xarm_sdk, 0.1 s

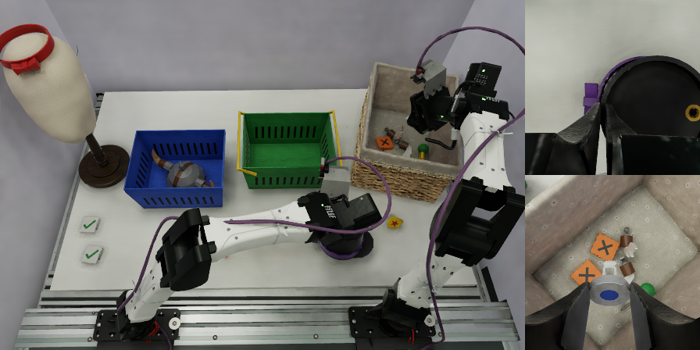R 462 -399 224, 71 33 -62, 52 -84 16, 35. L 219 -154 125, 68 -14 -72, -15 -99 5, 5. Camera -162 3 941, 53 0 -85, -1 -100 0
right.set_servo_cartesian([461.8, -399.0, 224.2, 165.3, -50.0, 43.5])
right.set_gripper_position(310)
left.set_servo_cartesian([218.9, -153.5, 124.8, 176.4, -43.7, -6.0])
left.set_gripper_position(42)

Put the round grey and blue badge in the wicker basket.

right.set_servo_cartesian([491.7, -433.4, 205.4, 154.1, -46.1, 45.6])
right.set_gripper_position(0)
left.set_servo_cartesian([222.6, -145.6, 109.5, 180.1, -46.9, -6.8])
left.set_gripper_position(0)
